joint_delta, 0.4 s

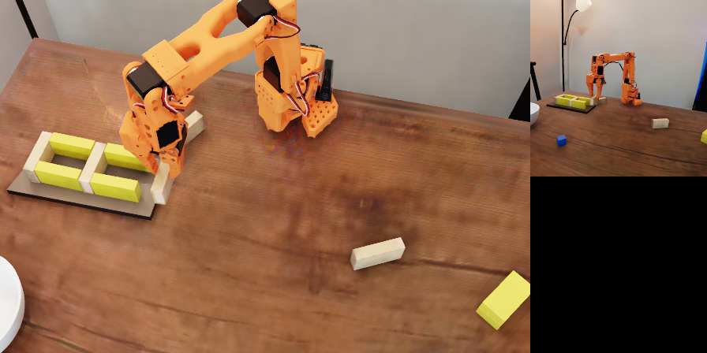R joints 40 5 6 79 135, 151 -124 67, -1 -1 -100, 2 -100 1, 14. Camera 529 74 700, -52 -11 -84, -21 98 0

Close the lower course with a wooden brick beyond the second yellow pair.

R562541504454536486
